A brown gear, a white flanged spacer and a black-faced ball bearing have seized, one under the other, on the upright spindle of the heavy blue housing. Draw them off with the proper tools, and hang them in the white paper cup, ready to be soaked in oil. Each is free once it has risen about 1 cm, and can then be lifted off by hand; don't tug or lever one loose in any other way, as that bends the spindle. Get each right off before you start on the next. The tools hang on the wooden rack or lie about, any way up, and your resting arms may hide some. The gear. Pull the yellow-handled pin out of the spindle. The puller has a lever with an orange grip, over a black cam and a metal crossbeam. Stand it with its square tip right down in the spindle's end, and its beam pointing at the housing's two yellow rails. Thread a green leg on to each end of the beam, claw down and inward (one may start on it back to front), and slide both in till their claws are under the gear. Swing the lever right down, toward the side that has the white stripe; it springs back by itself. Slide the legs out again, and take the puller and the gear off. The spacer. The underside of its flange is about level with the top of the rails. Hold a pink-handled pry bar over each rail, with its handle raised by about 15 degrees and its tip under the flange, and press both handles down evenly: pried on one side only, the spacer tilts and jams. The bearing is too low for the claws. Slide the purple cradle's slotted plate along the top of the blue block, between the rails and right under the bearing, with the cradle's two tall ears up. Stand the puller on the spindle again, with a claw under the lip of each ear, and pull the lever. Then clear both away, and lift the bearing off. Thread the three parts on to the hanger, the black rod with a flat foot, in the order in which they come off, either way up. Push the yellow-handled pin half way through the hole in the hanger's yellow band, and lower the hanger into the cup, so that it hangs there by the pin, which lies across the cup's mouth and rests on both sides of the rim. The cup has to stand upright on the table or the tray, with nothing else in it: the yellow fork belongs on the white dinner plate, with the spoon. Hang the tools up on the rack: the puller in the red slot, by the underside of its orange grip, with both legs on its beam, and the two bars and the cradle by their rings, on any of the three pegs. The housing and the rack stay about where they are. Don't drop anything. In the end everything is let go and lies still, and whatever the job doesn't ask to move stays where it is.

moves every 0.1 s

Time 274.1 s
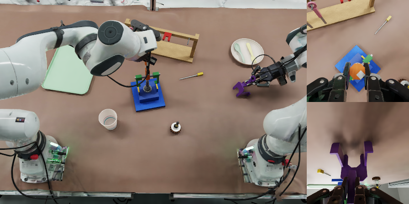C564 R629752400418554480524500403014e650615356 L498690392527587542584500445022e388604297

R498503497501500499486
R498503497
R499503497
R500503497
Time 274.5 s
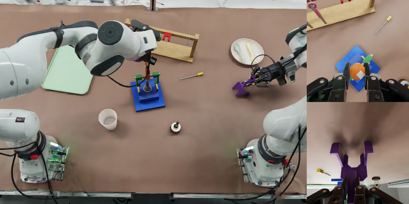C564 R629752400418554480524500403014e650615356 L498690392527587542584500445022e388604297

R500503497
R500503497
R500503497
R500503497
R500503497
R500503497
R500503497
R500503497
R500503497
R500491497
R500479497
R499473496500496491490
R499466496498491484490
R497467494496484472490
